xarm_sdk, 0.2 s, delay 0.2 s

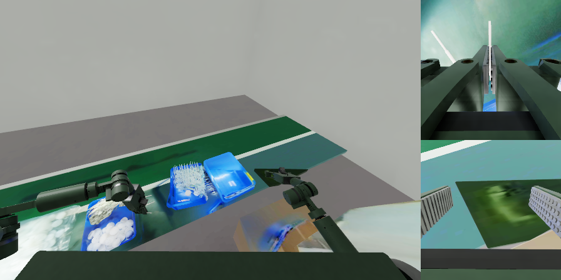R 675 -410 99, 76 1 -66, -2 -100 -4, 85. L 451 383 20, 0 0 -100, -100 3 0, 2. Base. Camera 108 0 835, 78 0 -63, 0 -100 0
right.set_servo_cartesian([674.7, -409.7, 99.3, -176.9, -49.0, -3.2])
right.set_gripper_position(850)
left.set_servo_cartesian([450.9, 383.2, 19.7, -180.0, 0.1, -91.8])
left.set_gripper_position(16)
base.move(0.0, 0.0, 0.0)

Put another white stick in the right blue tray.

right.set_servo_cartesian([674.7, -409.8, 99.4, -176.9, -49.0, -3.2])
left.set_servo_cartesian([458.1, 372.7, 37.9, -179.9, 0.1, -91.7])
left.set_gripper_position(0)
